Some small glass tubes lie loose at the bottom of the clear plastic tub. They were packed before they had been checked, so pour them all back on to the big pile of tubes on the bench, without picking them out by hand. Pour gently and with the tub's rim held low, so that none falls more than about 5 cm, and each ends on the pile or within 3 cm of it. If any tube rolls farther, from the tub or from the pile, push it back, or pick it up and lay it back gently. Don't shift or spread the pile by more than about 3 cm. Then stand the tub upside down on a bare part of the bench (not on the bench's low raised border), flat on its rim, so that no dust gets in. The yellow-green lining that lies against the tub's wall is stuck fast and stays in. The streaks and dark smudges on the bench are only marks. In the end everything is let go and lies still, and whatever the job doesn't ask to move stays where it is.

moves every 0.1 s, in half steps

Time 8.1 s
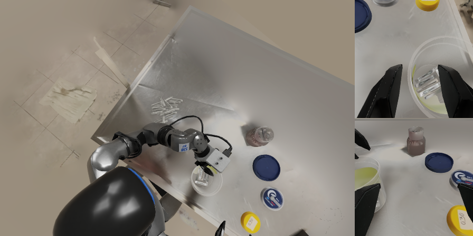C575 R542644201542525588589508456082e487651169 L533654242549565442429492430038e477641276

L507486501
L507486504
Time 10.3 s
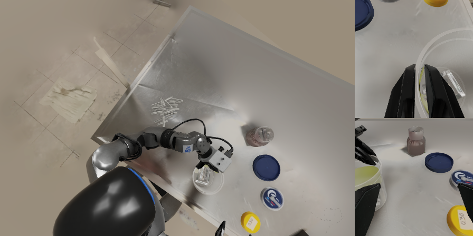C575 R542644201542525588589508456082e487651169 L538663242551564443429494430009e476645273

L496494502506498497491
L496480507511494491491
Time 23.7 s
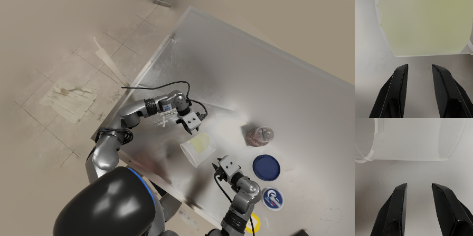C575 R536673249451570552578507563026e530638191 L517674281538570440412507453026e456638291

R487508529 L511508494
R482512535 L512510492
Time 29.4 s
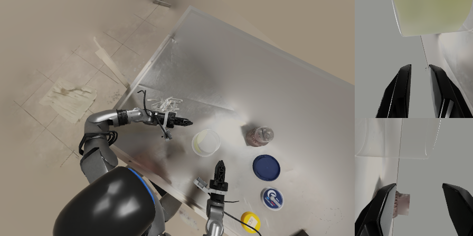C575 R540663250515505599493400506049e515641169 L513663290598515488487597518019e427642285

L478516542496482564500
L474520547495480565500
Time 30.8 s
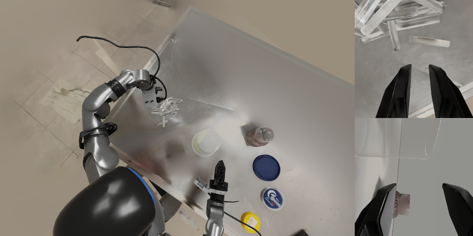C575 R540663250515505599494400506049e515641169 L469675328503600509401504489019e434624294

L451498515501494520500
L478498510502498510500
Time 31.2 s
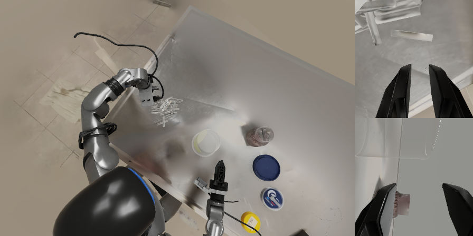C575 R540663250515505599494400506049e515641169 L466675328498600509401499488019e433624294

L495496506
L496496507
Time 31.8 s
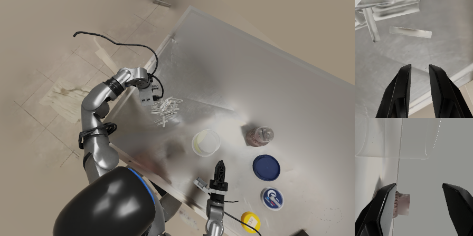C575 R540663250515505599494400506049e515641169 L465675329497599510401498488019e434623294

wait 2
L500520503500494500500
L497540506500488500500
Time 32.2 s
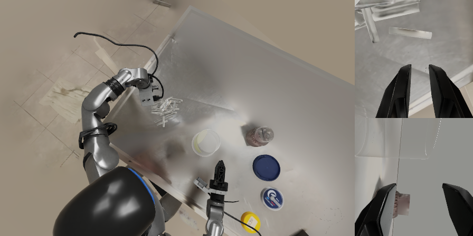C575 R540663250515505599494400506049e515641169 L465676329497599510401498487019e434624294

L497550503500484500500
L499546499500484500500
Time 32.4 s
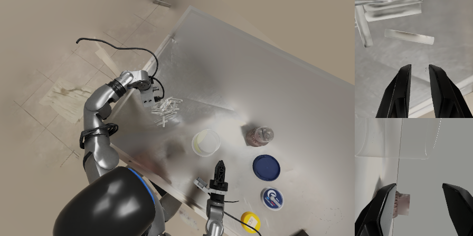C575 R540663250515505599494400506049e515641169 L465681330496599510402498482019e435626294

L500536494500488500500
L504530493500494500500
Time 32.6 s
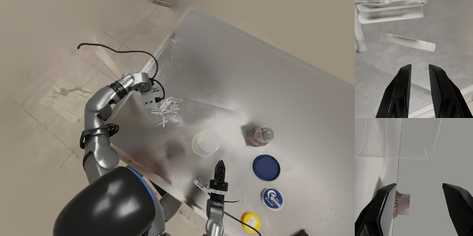C575 R540663250515505599494400506049e515641169 L464684329495599510402498478019e435627294

L505518494
L504508496
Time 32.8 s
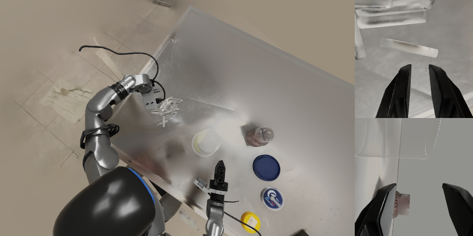C575 R540663250515505599494400506049e515641169 L465685329496599509403498477019e435628294

L504504490
L506504481
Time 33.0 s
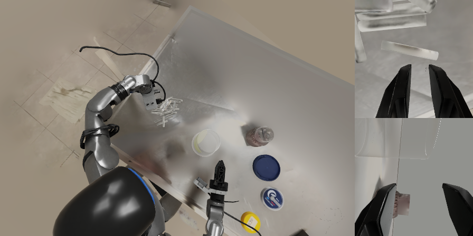C575 R540663250515505599494400506049e515641169 L465685328495599509402497478019e434628294

L506502478
L507498480
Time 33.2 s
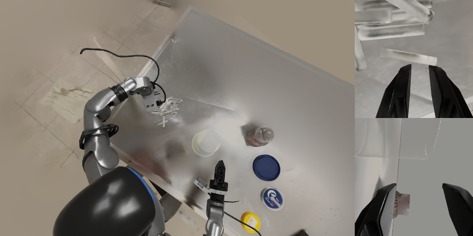C575 R540663250515505599494400506049e515641169 L465686326495599510402497478019e433628294

L509498478
L507498480
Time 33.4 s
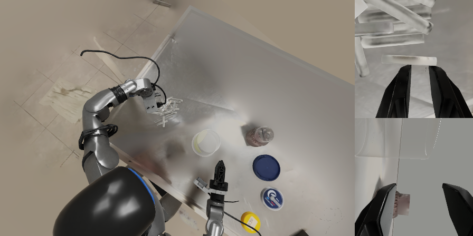C575 R540663250515505599494400506049e515641169 L466686324495599510402497478019e432628293

L508498483
L506498484
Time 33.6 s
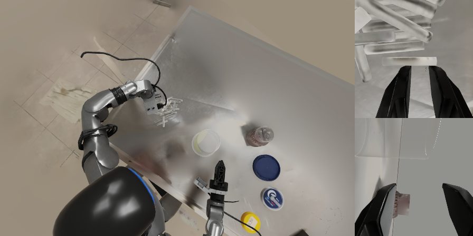C575 R540663250515505599494400506049e515641169 L466686323495599510402498478019e432628293

L504498490
L503498494
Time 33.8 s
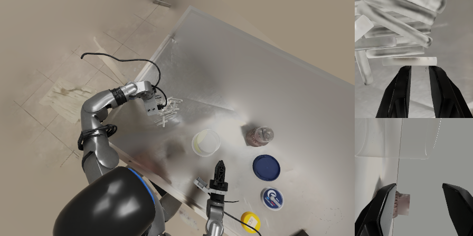C575 R540663250515505599494400506049e515641169 L467686322495599510402498478019e431628293

L500490506
L496480513
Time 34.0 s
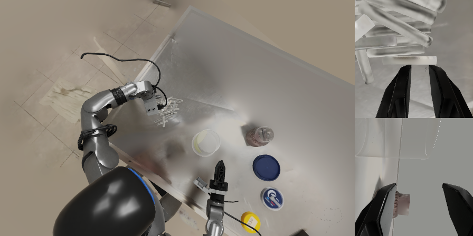C575 R540663250515505599494400506049e515641169 L466685323495599510402497478019e431628293

L497464516
L498452514
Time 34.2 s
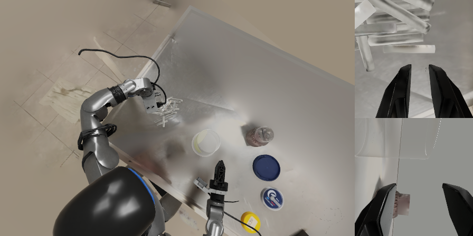C575 R540663250515505599494400506049e515641169 L466682324495599510403497478019e431626293

L500444506
L501440501
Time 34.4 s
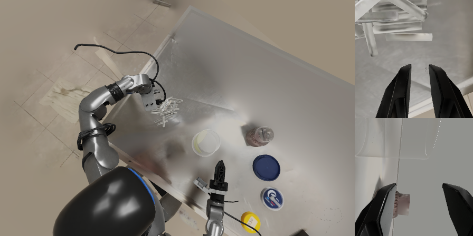C575 R540663250515505599494400506049e515641169 L465677325495599510403497477019e431624294

L504458498
L506480497
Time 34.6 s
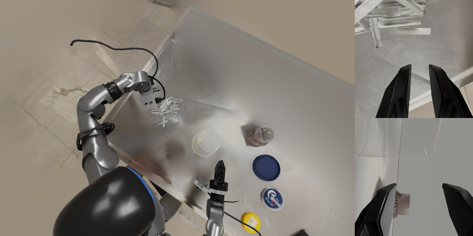C575 R540663250515505599494400506049e515641169 L466674325495599510403497477019e431623294

L506494497
L504496498
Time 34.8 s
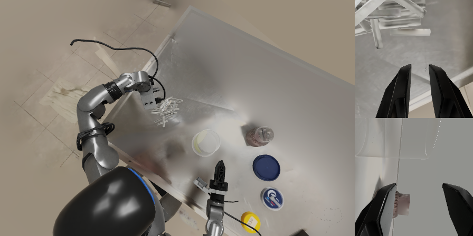C575 R540663250515505599494400506049e515641169 L466673325495599510403497478019e431623294

L503496500
L503496500
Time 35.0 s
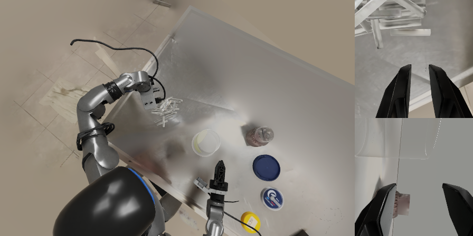C575 R540663250515505599494400506049e515641169 L466673325495599510403497478019e431623294

hold
hold
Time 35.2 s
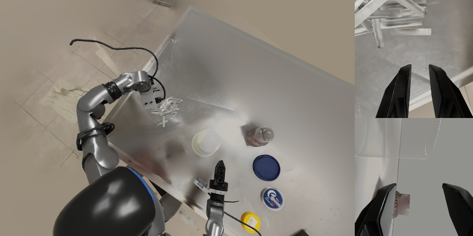C575 R540663250515505599494400506049e515641169 L466673325496599510403498478019e430623294

hold
hold
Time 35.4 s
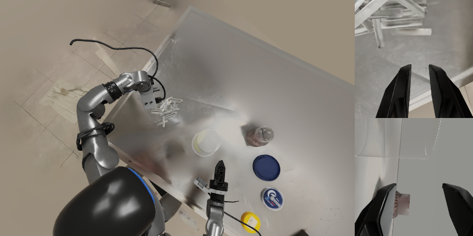C575 R540663250515505599494400506049e515641169 L466673325496599510403498478019e430623294

hold
hold
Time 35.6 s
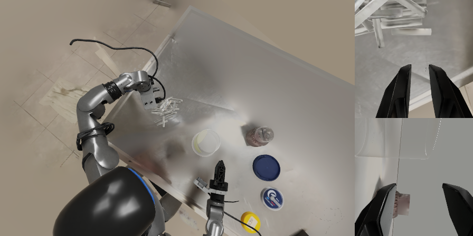C575 R540663250515505599494400506049e515641169 L466673325496599510403498478019e430623294

hold
hold
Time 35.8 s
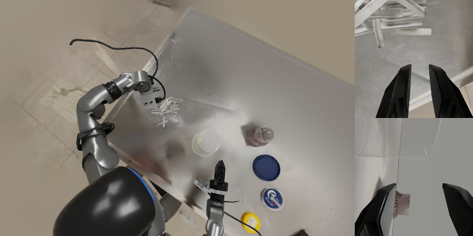C575 R540663250515505599494400506049e515641169 L466673325496599510403498478019e430623294

hold
hold
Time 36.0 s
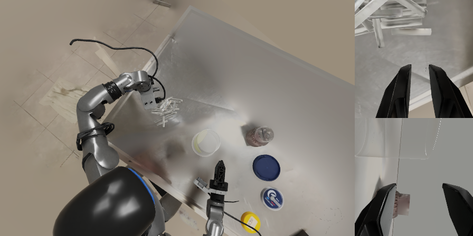C575 R540663250515505599494400506049e515641169 L466673325496599510403498478019e430623294

hold
hold
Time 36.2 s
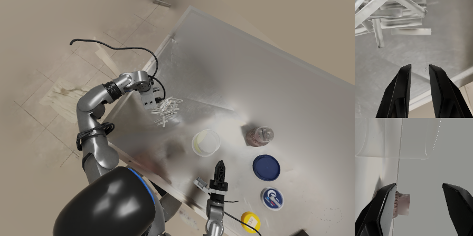C575 R540663250515505599494400506049e515641169 L466673325496599510403498478019e430623294

done
